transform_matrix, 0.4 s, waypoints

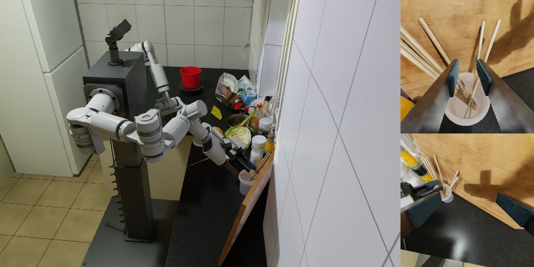R 545 -253 287, 64 10 -76, 15 -99 0, 94. L 627 -109 155, 73 -62 -28, -65 -76 -1, 27. Camera 514 -1314 1165, -9 82 -56, 99 10 0
right matrix: 0.754 0.151 0.639 0.545 0.116 -0.989 0.097 -0.253 0.647 0.001 -0.763 0.287; gripper: 0.094
left matrix: 0.209 -0.654 0.727 0.627 -0.194 -0.756 -0.625 -0.109 0.959 -0.010 -0.285 0.155; gripper: 0.027

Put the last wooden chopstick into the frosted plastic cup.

right matrix: 0.758 0.157 0.634 0.544 0.120 -0.988 0.101 -0.251 0.642 -0.001 -0.767 0.285
left matrix: 0.413 -0.656 0.632 0.572 -0.353 -0.755 -0.553 -0.061 0.840 0.006 -0.543 0.210; gripper: 0.019
